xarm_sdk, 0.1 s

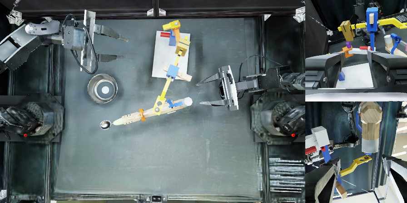R 84 -153 155, -19 98 1, -98 -19 -3, 55. L 193 87 297, -8 -95 -30, -96 15 -23, 36. Camera 1 -7 855, 8 2 -100, 0 -100 -2
right.set_servo_cartesian([83.5, -153.1, 155.4, -81.3, 88.0, 19.4])
right.set_gripper_position(747)
left.set_servo_cartesian([193.4, 87.1, 296.6, -142.6, -67.8, -134.1])
left.set_gripper_position(486)

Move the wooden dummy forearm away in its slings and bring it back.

right.set_servo_cartesian([74.4, -151.4, 148.6, -110.2, 89.1, -6.9])
right.set_gripper_position(760)
left.set_servo_cartesian([206.9, 108.4, 289.6, -144.3, -67.5, -129.1])
left.set_gripper_position(500)
